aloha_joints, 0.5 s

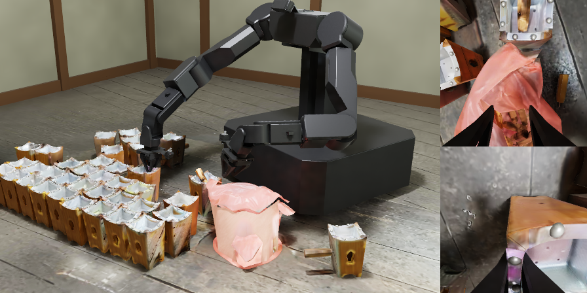R joints -57 14 80 -28 28 55 -9, 543 -239 121, 11 1 -99, 93 36 11, 11. L joints 28 -28 -39 82 21 -53 -55, 419 123 207, 20 -35 -92, -98 -9 -18, 41. Camera 1383 1485 916, -53 -78 -34, -83 56 0
[0.491, -0.485, -0.689, 1.439, 0.367, -0.930, -0.955, 0.41, -0.989, 0.253, 1.402, -0.484, 0.492, 0.967, -0.156, 0.11]

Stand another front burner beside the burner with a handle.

[0.399, -0.558, -0.660, 1.480, 0.328, -0.811, -1.090, 0.41, -0.948, 0.342, 1.326, -0.689, 0.413, 1.054, -0.004, 0.00]
